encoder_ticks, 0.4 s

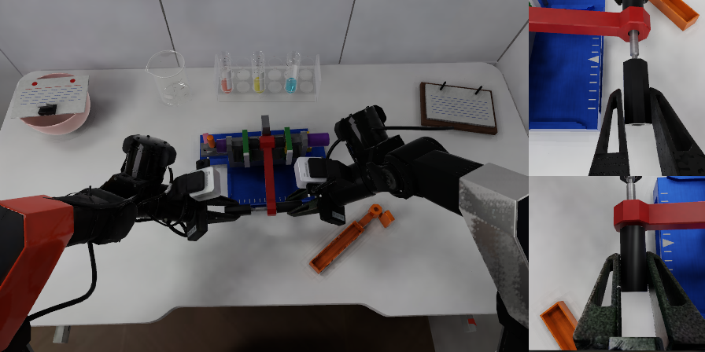R joints 27 117 -79 24 45 -57, 318 -37 93, -4 76 -65, 100 7 2, 17. L joints -21 112 -54 -9 -51 44, 311 70 88, 7 -87 -48, -100 -8 0, 18. Camera 68 17 696, 46 -1 -89, -1 -100 0
2350,3375,1148,2322,2563,1396,17,1807,3317,1435,1947,1463,2546,18

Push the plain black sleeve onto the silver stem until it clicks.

2350,3375,1149,2321,2563,1396,3,1780,3329,1425,1923,1480,2519,4
